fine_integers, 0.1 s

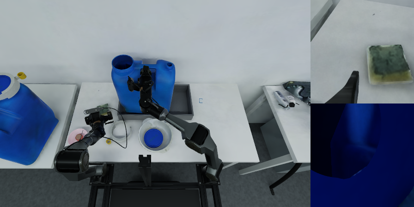R 454 56 366, 100 2 -2, 2 0 100, 16. L 326 346 94, 80 24 -56, 28 -96 -1, 99. Camera -129 21 996, 51 -2 -86, 0 -100 2
45359,5602,36552,12137,12436,12146,1618,32603,34631,9356,-26277,-3585,-13978,9935

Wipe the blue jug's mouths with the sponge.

45360,5598,36549,12148,12430,12146,92,34988,34823,7002,-25382,-3075,-14955,9980
